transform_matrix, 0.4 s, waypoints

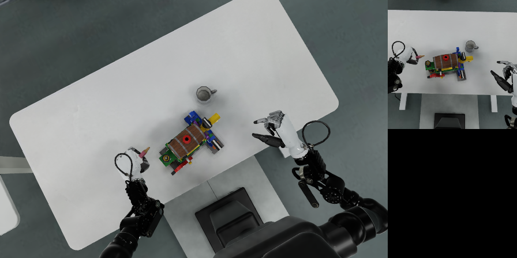R 356 -171 304, 38 90 22, 67 -43 60, 35, tips -67 130 180, -66 179 195, -65 125 143, -84 131 131, -103 137 120. L 477 198 70, 19 -56 -81, 95 30 1, 14, tips 38 117 195, 42 166 209, 45 124 155, 66 127 146, 87 134 139. Camera 343 54 1395, 9 -5 -99, -48 -88 0
right matrix: -0.634 0.672 0.384 0.356 0.083 -0.434 0.897 -0.171 0.769 0.600 0.219 0.304; gripper: 0.035; thumb: -0.067 0.130 0.180; index: -0.066 0.179 0.195; middle: -0.065 0.125 0.143; ring: -0.084 0.131 0.131; little: -0.103 0.137 0.120
left matrix: -0.238 0.952 0.191 0.477 0.772 0.305 -0.558 0.198 -0.590 0.014 -0.808 0.070; gripper: 0.014; thumb: 0.038 0.117 0.195; index: 0.042 0.166 0.209; middle: 0.045 0.124 0.155; ring: 0.066 0.127 0.146; little: 0.087 0.134 0.139

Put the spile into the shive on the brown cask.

right matrix: -0.634 0.672 0.383 0.356 0.083 -0.434 0.897 -0.171 0.769 0.601 0.219 0.304; gripper: 0.040; thumb: -0.067 0.131 0.180
left matrix: 0.280 0.960 0.030 0.496 0.922 -0.260 -0.287 0.147 -0.268 0.108 -0.957 0.147; gripper: 0.000
